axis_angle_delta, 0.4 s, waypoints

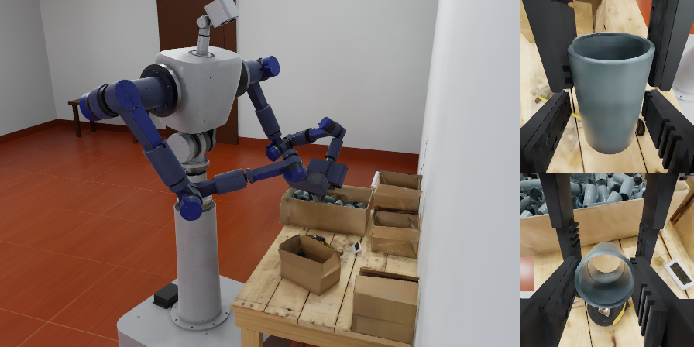R 372 217 224, -1 71 -71, 100 0 0, 27. L 373 237 199, -1 -67 -75, -100 0 1, 41. Base. Head 17 63. Camera 1070 -1254 893, -51 79 -34, 84 54 0

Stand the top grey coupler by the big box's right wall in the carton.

right rotation: 0.88 0.31 -0.34 0.1; gripper: 2.3
left position: 0.0 0.8 0.8; rotation: 0.23 0.59 -0.77 0.2; gripper: 4.2
base: 0.0 0.0 0.0
head: 0.0 -0.1
